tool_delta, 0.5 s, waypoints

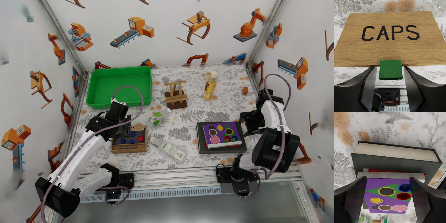R 377 855 417, 8 100 3, 13 2 -99, 70. L -228 795 371, -2 87 50, 100 1 3, 45. Camera 950, -2 85 52, 100 2 0

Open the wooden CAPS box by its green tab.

R500500500499500500501 L583502523500462499501
